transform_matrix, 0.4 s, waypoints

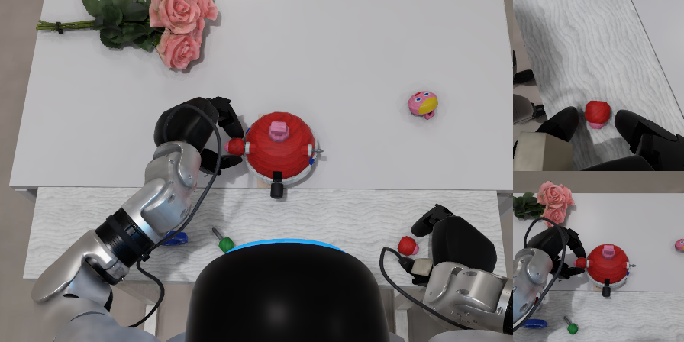R 187 -174 23, 22 44 -87, 92 -39 3, 34, tips -10 55 128, -14 98 125, -48 36 55. L 327 74 79, -3 -63 -77, 100 -7 2, 23, tips 18 68 124, 18 98 128, 51 47 52. Camera -1 2 845, 35 5 -93, -1 -100 -6
right matrix: 0.324 0.921 0.216 0.187 0.810 -0.388 0.441 -0.174 0.490 0.032 -0.871 0.023; gripper: 0.034; thumb: -0.010 0.055 0.128; index: -0.014 0.098 0.125; middle: -0.048 0.036 0.055
left matrix: 0.062 0.998 -0.030 0.327 0.772 -0.067 -0.632 0.074 -0.633 0.016 -0.774 0.079; gripper: 0.023; thumb: 0.018 0.068 0.124; index: 0.018 0.098 0.128; middle: 0.051 0.047 0.052

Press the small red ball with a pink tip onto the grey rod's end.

right matrix: 0.381 0.898 0.222 0.187 0.780 -0.441 0.444 -0.170 0.496 0.004 -0.868 0.013; gripper: 0.042; thumb: -0.010 0.057 0.128; index: -0.014 0.097 0.125
left matrix: 0.064 0.998 -0.028 0.326 0.773 -0.067 -0.631 0.074 -0.631 0.018 -0.775 0.078; gripper: 0.000; index: 0.018 0.099 0.128
